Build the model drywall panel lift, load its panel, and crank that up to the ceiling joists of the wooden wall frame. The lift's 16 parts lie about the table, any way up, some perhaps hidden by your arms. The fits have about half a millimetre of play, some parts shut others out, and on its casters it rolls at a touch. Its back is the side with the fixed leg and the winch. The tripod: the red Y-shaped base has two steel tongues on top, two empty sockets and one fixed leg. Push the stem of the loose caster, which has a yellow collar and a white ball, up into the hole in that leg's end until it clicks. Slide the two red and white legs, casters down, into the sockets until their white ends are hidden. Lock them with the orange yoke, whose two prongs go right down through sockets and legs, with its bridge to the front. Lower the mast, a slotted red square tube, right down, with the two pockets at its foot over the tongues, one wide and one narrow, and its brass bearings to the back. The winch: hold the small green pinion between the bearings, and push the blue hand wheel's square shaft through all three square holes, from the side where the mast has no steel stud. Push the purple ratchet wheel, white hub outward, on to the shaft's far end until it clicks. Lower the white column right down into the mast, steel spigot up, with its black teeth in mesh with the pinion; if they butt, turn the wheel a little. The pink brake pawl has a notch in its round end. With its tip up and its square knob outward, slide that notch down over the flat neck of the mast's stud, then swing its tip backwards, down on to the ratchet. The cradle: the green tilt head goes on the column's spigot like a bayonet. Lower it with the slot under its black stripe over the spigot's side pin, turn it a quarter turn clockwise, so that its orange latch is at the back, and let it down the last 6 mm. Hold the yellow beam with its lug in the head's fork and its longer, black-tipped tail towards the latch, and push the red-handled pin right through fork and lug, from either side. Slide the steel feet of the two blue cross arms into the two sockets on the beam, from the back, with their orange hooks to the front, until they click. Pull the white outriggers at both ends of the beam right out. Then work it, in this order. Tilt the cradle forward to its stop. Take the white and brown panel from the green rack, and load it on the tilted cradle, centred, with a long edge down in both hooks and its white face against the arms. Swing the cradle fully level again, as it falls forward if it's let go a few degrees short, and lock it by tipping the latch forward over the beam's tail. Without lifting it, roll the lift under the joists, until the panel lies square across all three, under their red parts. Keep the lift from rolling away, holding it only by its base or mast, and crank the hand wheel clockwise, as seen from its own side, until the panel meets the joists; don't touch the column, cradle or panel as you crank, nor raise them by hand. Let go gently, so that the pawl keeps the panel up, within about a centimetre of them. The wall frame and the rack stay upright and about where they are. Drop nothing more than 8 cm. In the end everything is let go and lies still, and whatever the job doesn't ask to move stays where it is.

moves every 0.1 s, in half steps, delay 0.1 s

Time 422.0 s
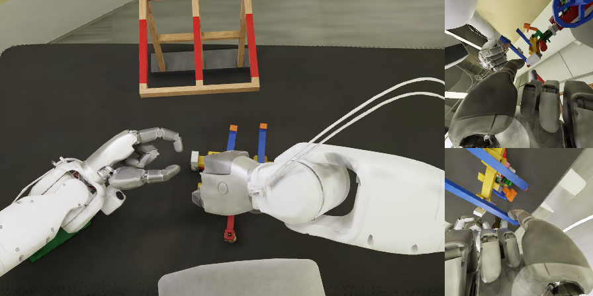C571 R495685294498597526595510469009e598623262 L477693314599509489511499599025e387656241

R486504493 L502512500496498496500
hold
hold
hold
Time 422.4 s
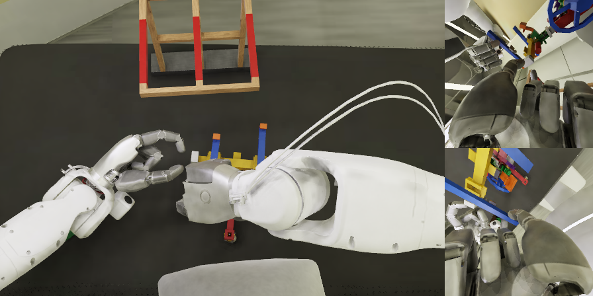C571 R491686292497597525595511471009e594624265 L478696314600503492508502600025e388663240

hold
L506502498
L514502499
L518502499
L516502497
L514500497e504520494
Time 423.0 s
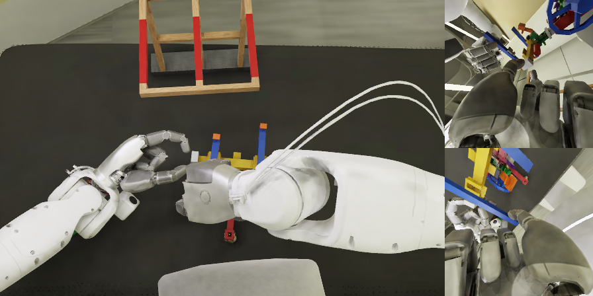C571 R491686292497597525595511471009e594624265 L480696314600504492508502600025e389664241

L512500499500500498500e504524492
L512504499
L510502499
L508500498
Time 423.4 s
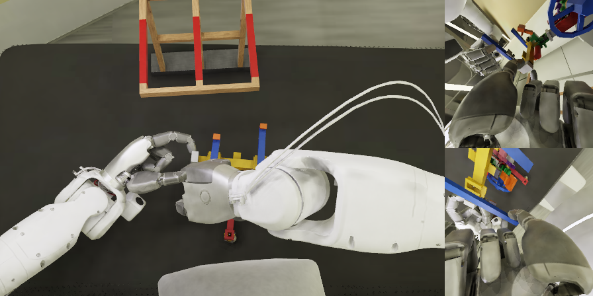C571 R491686292497597525595511471009e594624265 L483696314600503492508502600025e390668240

L510500499
L508500498e504518494
L508500498e505520490
L508502498
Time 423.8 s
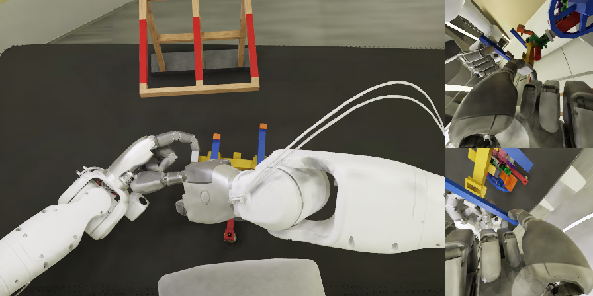C571 R491686292497597525595511471009e594624265 L485696314600503492508502600025e390669240

L508500498
L508500498
L508500498
L508500498e504518494
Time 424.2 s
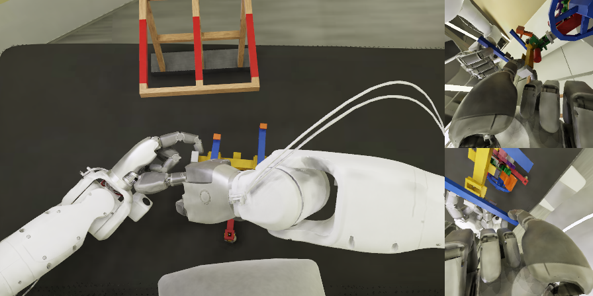C571 R491686292497597525595511471009e594624265 L486696314600503492508502600025e391671240

L508502498e504520492
L508502498
L506500498
L502500498500502498487
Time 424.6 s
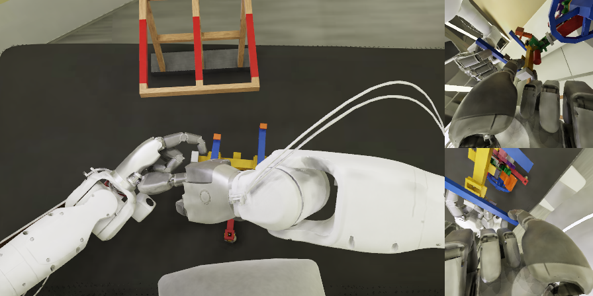C571 R491686292497597525595511471009e594624265 L488696314600503492508502600025e392673239

L500500500500502498487
hold
hold
hold
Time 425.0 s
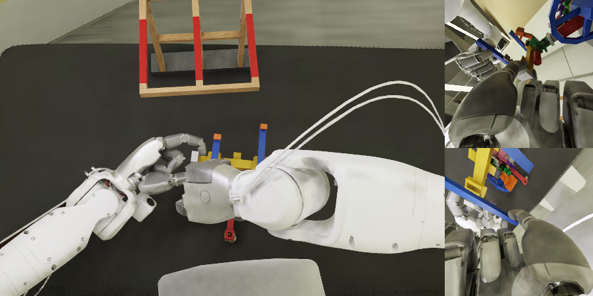C571 R491686292497597525595511471009e594624265 L488697314600502491509502600015e392674239

hold
L500500500500500500486
L500500500500500500486
L500500500500500500489
L500500500500500500489
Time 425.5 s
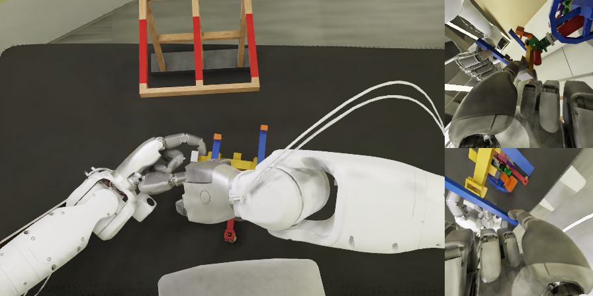C571 R491686292497597525595511471009e594624265 L488697314600502491509502600014e392674239

L500500500500500500489
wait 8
R500512498502502502494
R500522496502504504494
R500514498
hold
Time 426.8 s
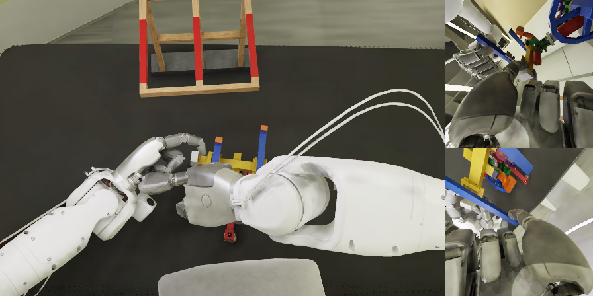C571 R491688292495597526595512470009e594625265 L488697314600502491509502600014e392674239

hold
hold
R500504500
R500506500502498500494
R500508500
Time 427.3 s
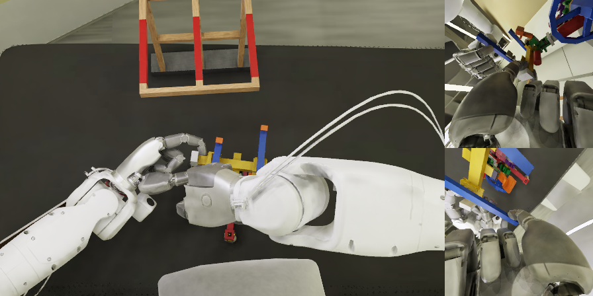C571 R491689292495596526595513470009e594626266 L488697314600502491509502600014e392674239

R500508500502496500494
R500508500
R500508500500496500494
R500508500
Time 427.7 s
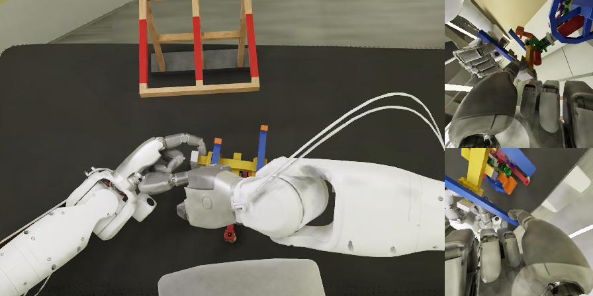C571 R491690292494596527595513472009e594626266 L488697314600502491509502600014e392674239

R500508498502496500494
R500504498
hold
hold
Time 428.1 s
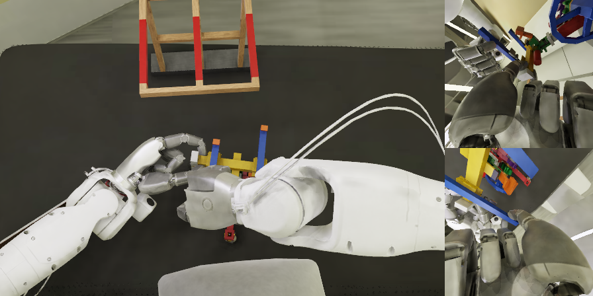C571 R491692292493596528596514475009e594626266 L488697314600502491509502600014e392674239

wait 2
R502502504
R502502506
R502500506498498500494
R502500506
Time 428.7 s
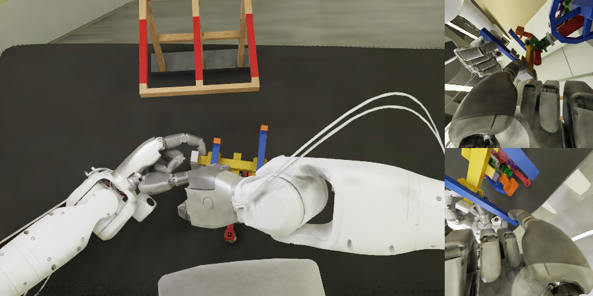C571 R491692292493596528596514475009e594627266 L488697314600502491509502600014e392674239

R502500508
R500500506
R500500504
R500500506
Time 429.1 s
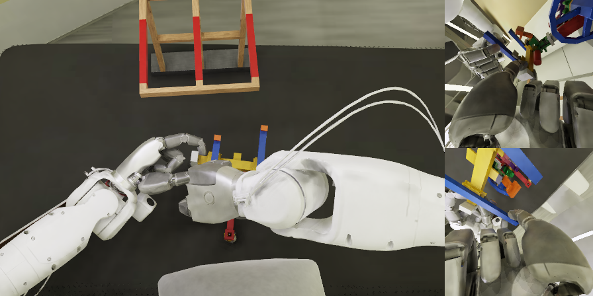C571 R491692294493596527596514475009e594627266 L488697314600502491509502600014e392674239

R500502504
R500502504
R502500506
R502500504
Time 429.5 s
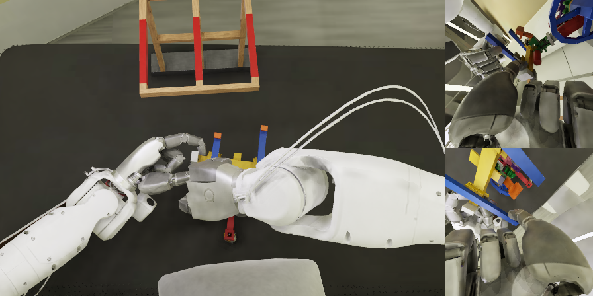C571 R491692295493596527596514475009e594627266 L488697314600502491509502600014e392674239

hold
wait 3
R500500504
R502500508
R500500506
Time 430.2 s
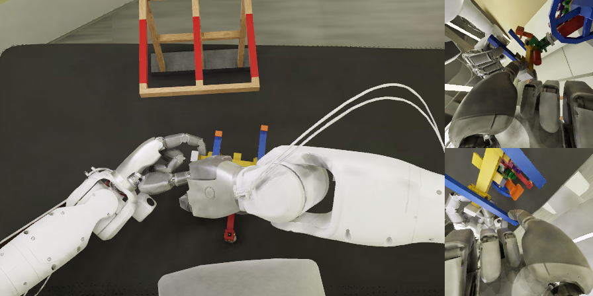C571 R491692296493596527596514475009e594627266 L488697314600502491509502600014e392674239

R500500506
R502500508
R502500508
R502502506
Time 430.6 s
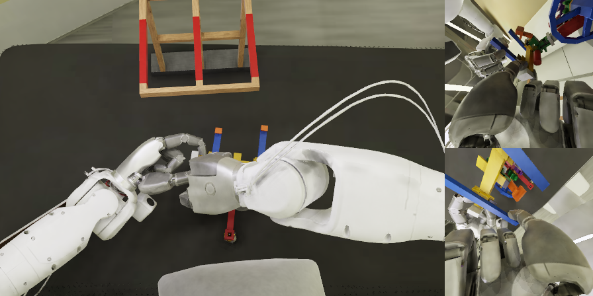C571 R492692297493596527596514476009e593627266 L488697314600502491509502600014e392674239

R502502506
R502500508
R502500508
R502500506
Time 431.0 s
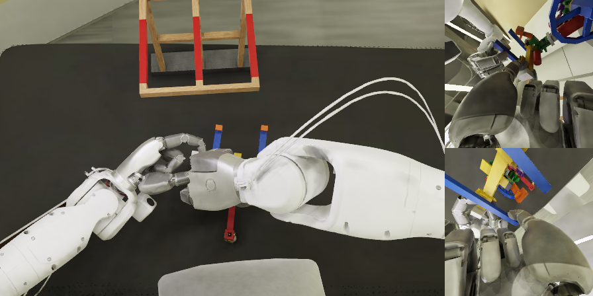C571 R492692299493596527596514476009e593627267 L488697314600502491509502600014e392674239

R502500506
R502502506
R502502508
R502500508
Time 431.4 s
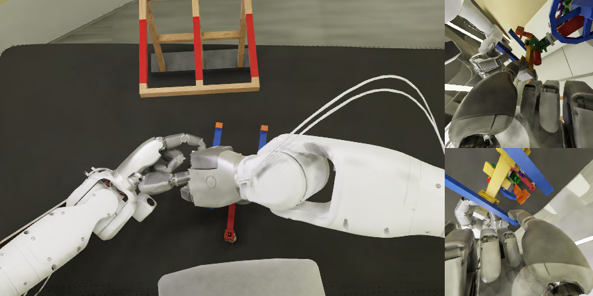C571 R492692300493596527596514476009e593627267 L488697314600502491509502600014e392674239

R502500506
R502502508
R502502506
R502500506
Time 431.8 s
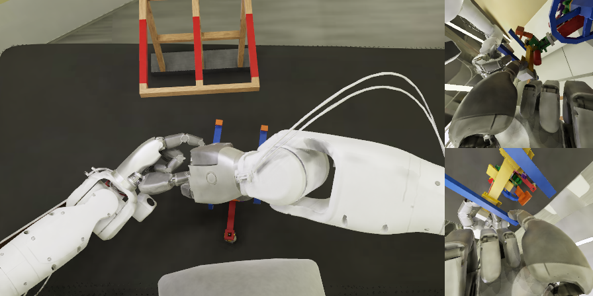C571 R492692301493596526596514476009e593627267 L488697314600502491509502600014e392674239

R502500508
R502500506
R500500500
hold
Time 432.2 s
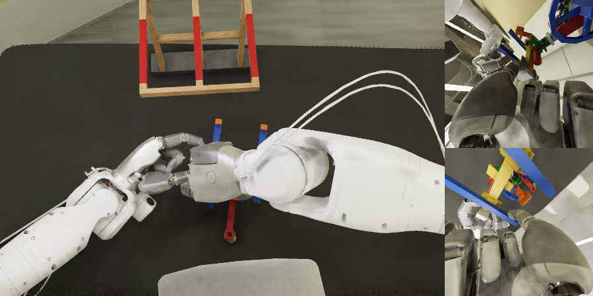C571 R492692301493596526596514476009e592627267 L488697314600502492508502600014e392674239

hold
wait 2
R500500502500500500518
R500500502500500500518
R502500502500500500511
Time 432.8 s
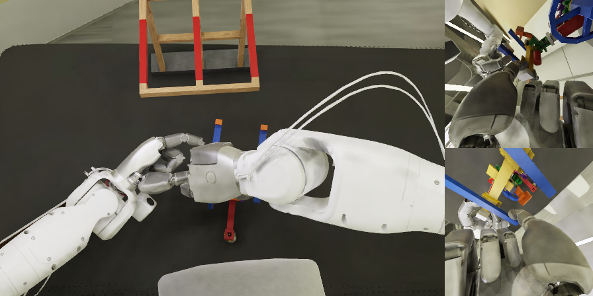C571 R492692301493596526596514476015e592627267 L488697314600502491509502600014e392674239

hold
hold
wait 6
L500500500500500500517
L500500500500500500517
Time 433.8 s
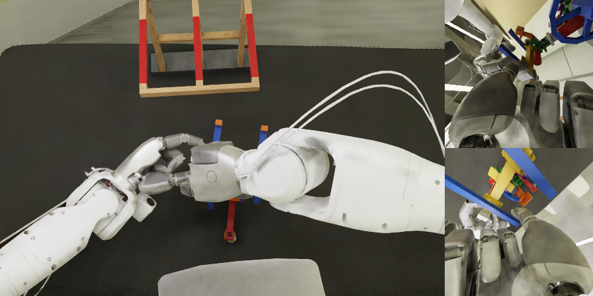C571 R492692302493596526596514476021e593627267 L488696314600502491509502600014e392674239

L500500500500500500511
hold
hold
hold
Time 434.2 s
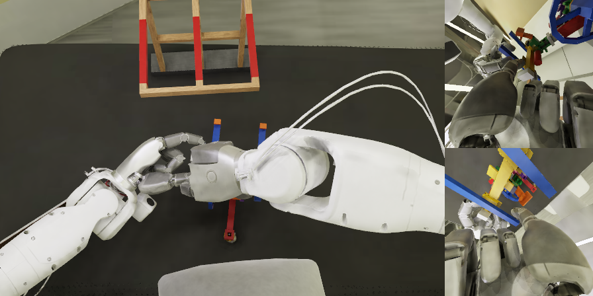C571 R492692302493596526596514476021e593627267 L488696314600502491509502600024e392674239

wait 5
R504478494498502502500 L478498503
R509456491496504504500 L454498503
R518458497489512511500 L456500503500500504500
R526470504483518517500 L468498504
R535484512477524523500 L482496503502500506500
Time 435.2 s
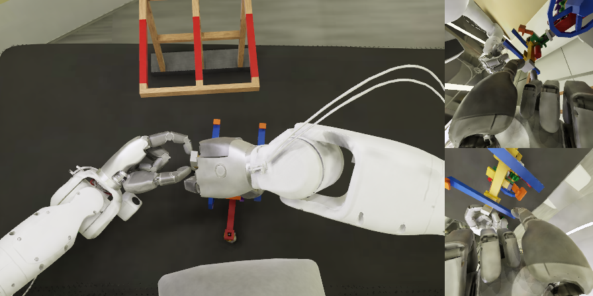C571 R495684301489597521593518469021e598627263 L480696314600503491509502600024e390671237

R539490516472530528500 L490496501502500508500e495502488
R541490519470532530500 L494496502500500506500e497506486
R539488516468532530500 L496500500500500506500
R539486514470532530506 L496498500502502508505
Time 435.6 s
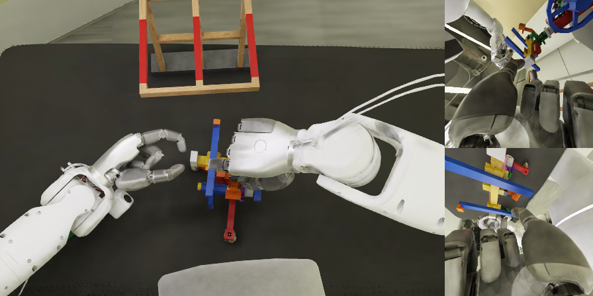C571 R503681304471595504579527445021e608633257 L478695315599508491508502600024e388670235

R539486512472532530506 L494496500502502508505
R541488513472534530505 L494496502502500506500
R543492513470534530500 L496496502500500506500
R545498513472534528500 L496496500500502508500
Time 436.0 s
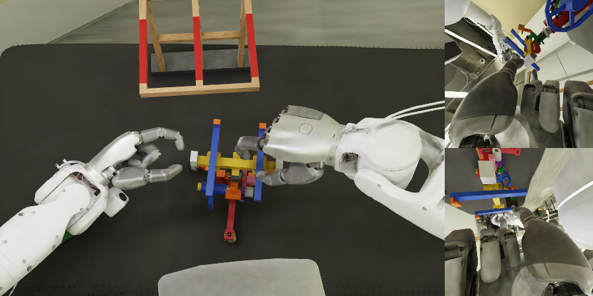C571 R510679306451587495559528424027e616639249 L477695315599513491509502600028e388668234

R547504513474536526500 L494496500502502508500
R549514511474538528505 L494496502502500506500e498502492
R549522511474538528505 L496496502502500506500e499504490
R546528507474538526500 L496498500500500508500
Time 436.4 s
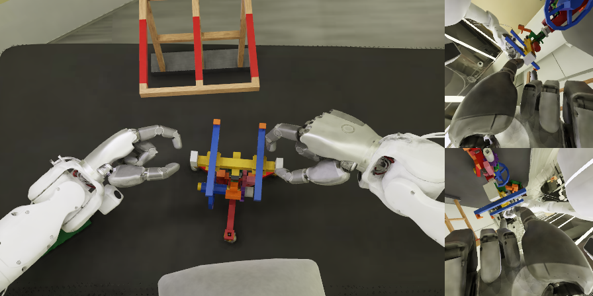C571 R521680309431573494530521407030e622644238 L476694315598518491509502600028e387667233

R540534502474538526500 L494498500500500508500
R536540500474538528500 L494496500502502508500
R532544498474536530500 L494496500502502508500
R518526497485520517500 L498498502
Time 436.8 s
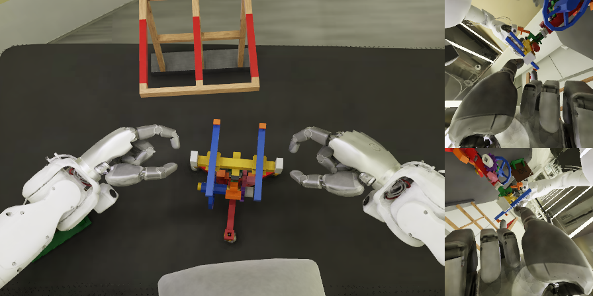C571 R530688310415553505495502400032e626648229 L475693315596524490510502599028e386666232

R504506498496504504500
hold
hold
hold
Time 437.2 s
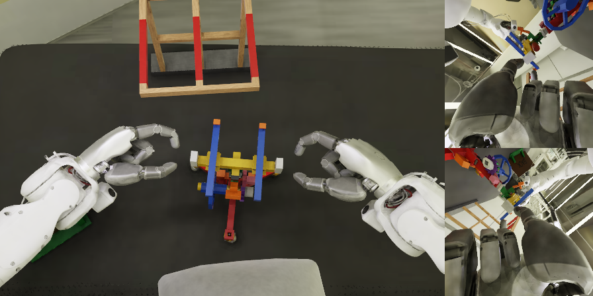C571 R532690310413549508490498401032e626649227 L475693315596525490510502599028e386665232

hold
R492504502 L506502498
R486508501 L514504497
R486508501 L516504497
R488508501 L514504499
R490508501 L512504499
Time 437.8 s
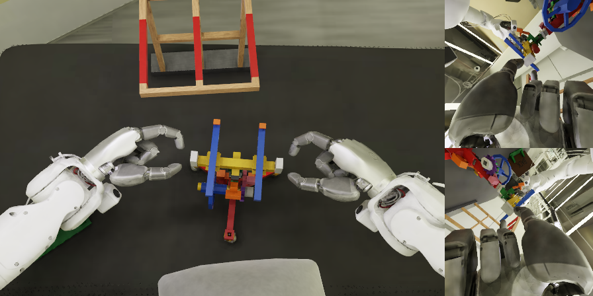C571 R529691310413549507490497401032e626649229 L477694315596526490510502599028e386666233

R490506501 L510502499
R492504502500498498500 L510502499
R492506502 L510502499
R492506502 L508502498
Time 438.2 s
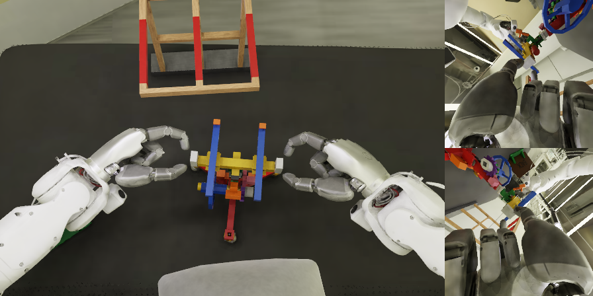C571 R527692310413550507491497400032e625650231 L479694315596526490510502599028e387667234

R494504502 L508502498
R494504502 L508502498
R494504502 L508502498500498500500
R494504502 L506502498
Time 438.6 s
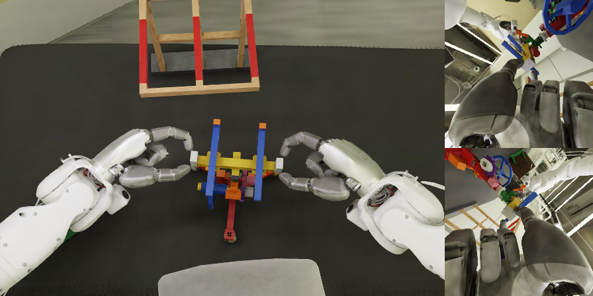C571 R526693310414550507491498400032e624650233 L481694315596526490510502600028e387668234

R494504500 L506502498
R494504500 L506502498
R494504502 L508502498
R494504502 L508502500
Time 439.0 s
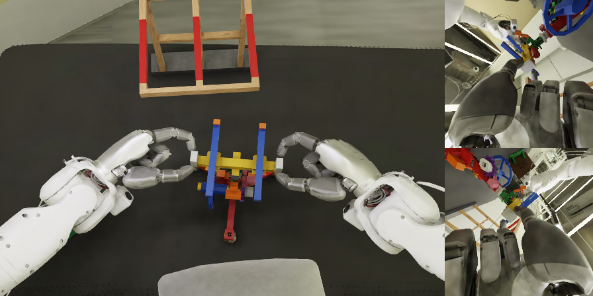C571 R524694311414550507491498400032e624650234 L482695314596526491509502600028e388668234

R494506500 L506502500
R494506500 L506502498
R496504502 L506502498
R498502502500500500484 L504502500500500500488
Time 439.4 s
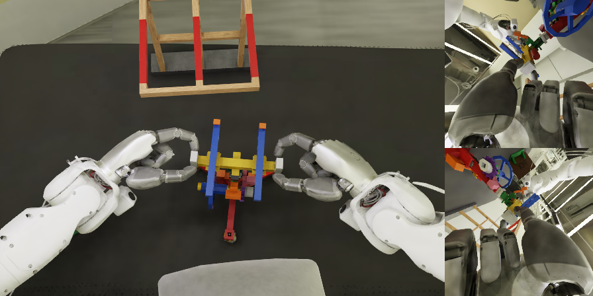C571 R523695311414550507491498400032e623651235 L484695314596526491509502600029e388669235

R500500500500500500484 L500500500500500500488
R500500500500500500495
Le502508496
Le502508496
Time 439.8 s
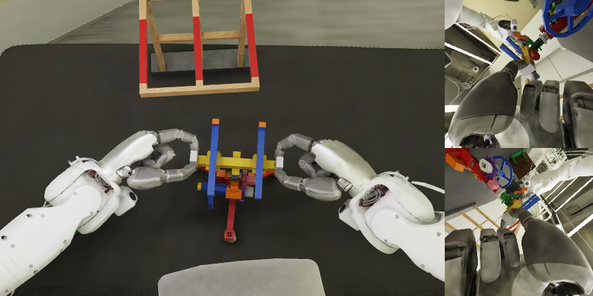C571 R523695311414550507491498400018e623651236 L484695314596526491509502600019e388669235

hold
R500500500500500500482 L500500500500500500482
R500500500500500500482 L500500500500500500482
R500500500500500500486 L500500500500500500485
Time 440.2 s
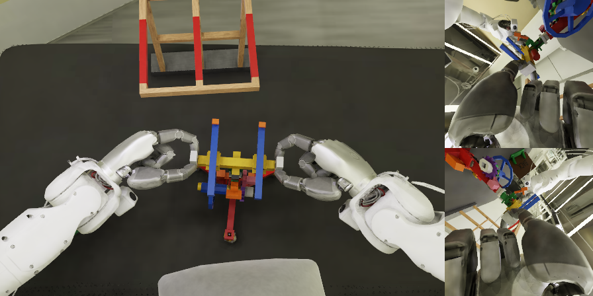C571 R523695311414550507491498400017e623651236 L484695314596526491509502600018e388670234

R500500500500500500486 L500500500500500500485
R500500500500500500486 L500500500500500500485
hold
hold
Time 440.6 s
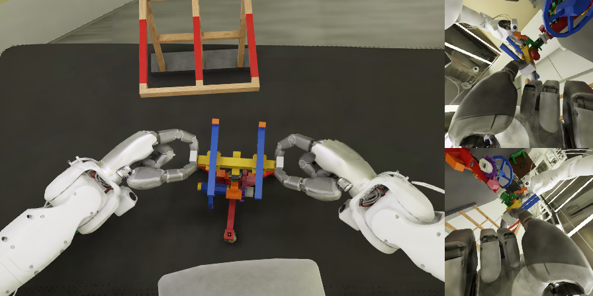C571 R523695311414550507491498400017e623651235 L484695314596526491509502600018e388670234

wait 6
R504500498 L498500500
R506500498 L494500500
R508500498 L492500502
R508500498 L492500502
R506500500 L492500502
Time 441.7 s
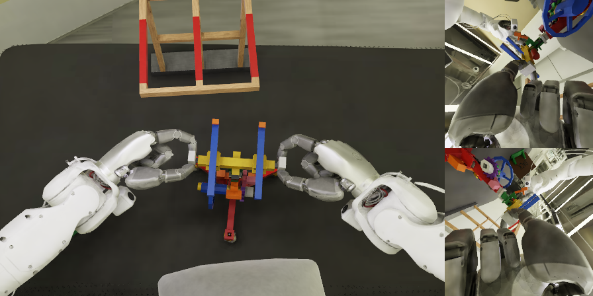C571 R524695311414550507491498400017e623651235 L483695314596526491509502600018e388670234

R504500500 L494500502
R506500498 L494500500
R506500498 L492500500
R506500498 L492500502
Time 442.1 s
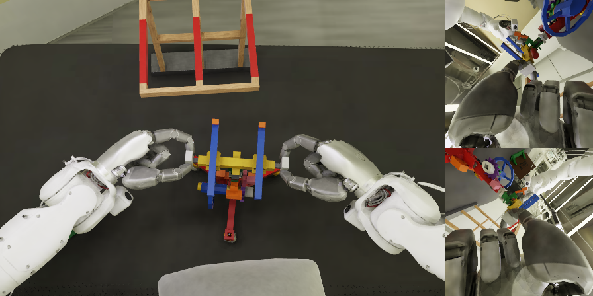C571 R525695311414550507491498400017e624651234 L482695314596526491509502600018e388669233

R508500498 L492500502
R508500500 L492500502
R504500500 L494500502
R504500498 L494500502
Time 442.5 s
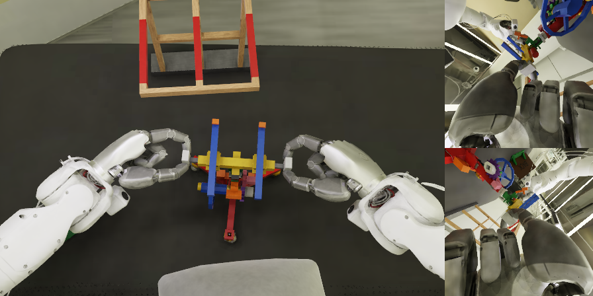C571 R527695310414550507491498400017e624650233 L480695314596526491509502600018e387669233

R506500498 L494500502
R508500498 L492500502
R508500498 L492500502
R506500500 L492500502
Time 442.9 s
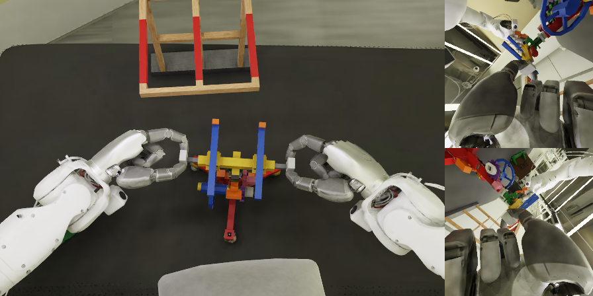C571 R528695310414550507491498400017e625650232 L479695315596526490509502600018e387668233

R506500500 L492500502
R508500498 L492500502
R508500498 L492500502
R506500498 L492500502
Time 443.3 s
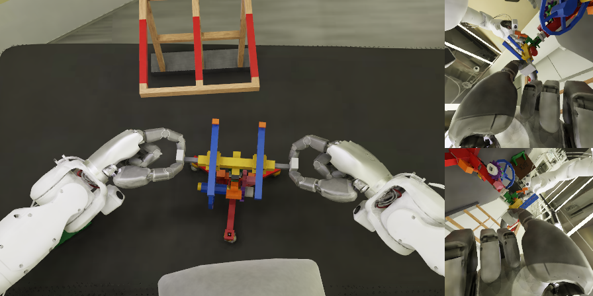C571 R530695310414550507491498400017e625650231 L478695315596526490509502600018e387668232

R506500498 L492500502
R506500498 L492500502e500508492
R506500500 L492500502e500508492
R500500500 L500500500
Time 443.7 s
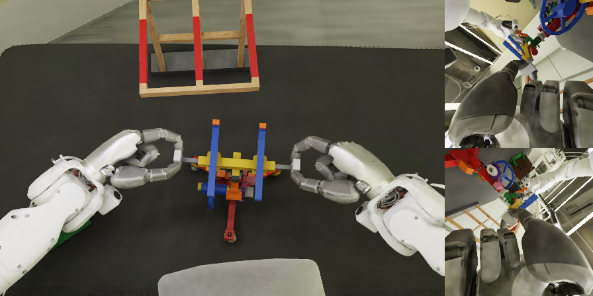C571 R530695310413550506492498400017e625650230 L477695314596525490510502599018e387668232

L500500500
hold
hold
hold
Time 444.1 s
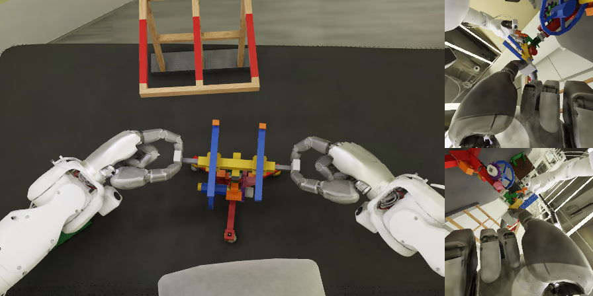C571 R530695309413550506491497400017e625650230 L477695314596526490510502600018e387669231

R507500508500494500490 L502500498500496500490
R513500517500488500490 L508500494500490500490
R511500519500486500490 L508500494500486500490
R511500519500486500490 L508500494500486500490
R509500517500488500490 L508502494500486500490
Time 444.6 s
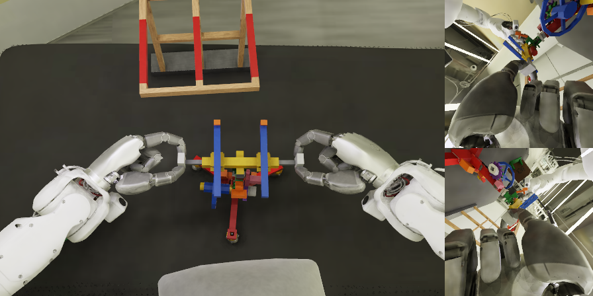C571 R532695313413550499500498400017e624650232 L479695313597526497502502600018e386668230

R509500515500490500490 L506502496500488500490
R507500514500490500490 L506500496500490500490
R507500512500490500490 L506500496500490500490
R507500510500492500490 L504500496500492500490
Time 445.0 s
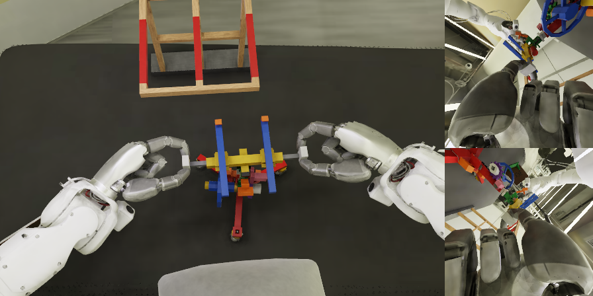C571 R534695316414550492508498400017e623650236 L481695312597525506494502600018e385667228

R506500508500494500490 L502500498500494500490
R503500510500494500490 L504500498500492500490
R505500510500494500490 L504502498500492500490
R506500508 L502502498
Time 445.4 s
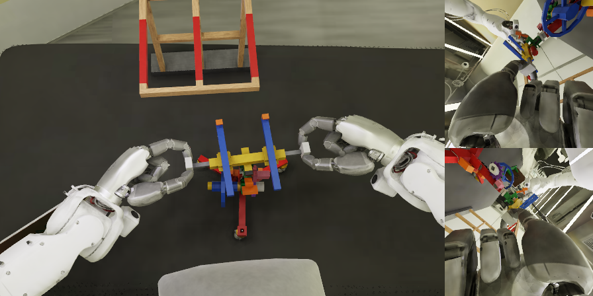C571 R535695318414550487513498401017e622650238 L482695311596525510489502599018e385667228

R504500506500496500490 L502500500500494500490
R506500508500494500490 L504500498500494500490
R506500508 L504502498500494500490
R504500508500496500490
